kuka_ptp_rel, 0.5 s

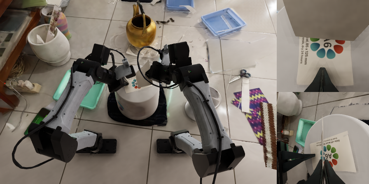R joints 14 64 72 -58 -29 30, 253 -55 287, 43 61 -67, 7 -76 -65, 4. L joints -16 72 70 -64 30 51, 242 44 225, 20 -58 -79, -95 -30 -2, 0. Camera -129 -26 864, 46 2 -89, 0 -100 -2

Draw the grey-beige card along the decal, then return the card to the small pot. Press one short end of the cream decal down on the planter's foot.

R: PTP_REL {A1 0.31, A2 -0.15, A3 -2.36, A4 1.68, A5 0.71, A6 -0.16}
R: GRIP(0.0)
L: PTP_REL {A1 0.05, A2 -0.14, A3 -0.41, A4 0.44, A5 0.11, A6 -0.01}
